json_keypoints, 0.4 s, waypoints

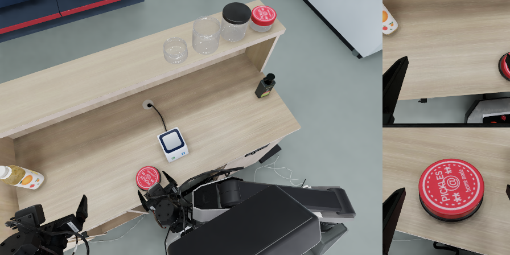R 330 94 67, 91 19 -38, 21 -98 0, 105. L 345 314 260, 81 -11 -58, -13 -99 1, 106. Camera 152 27 846, 36 -20 -91, -48 -88 0
{"right": {"points": [221.5, 70.5, 112.6, 317.3, 154.8, 67.6, 343.3, 32.7, 67.3]}, "left": {"points": [248.0, 327.3, 329.7, 336.8, 252.1, 260.2, 352.6, 376.8, 259.2]}}

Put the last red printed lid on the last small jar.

{"right": {"points": [243.9, 79.7, 79.8, 339.4, 164.5, 34.5, 365.7, 41.3, 34.5]}, "left": {"points": [248.1, 327.3, 329.7, 336.8, 252.0, 260.2, 352.6, 377.0, 259.1]}}
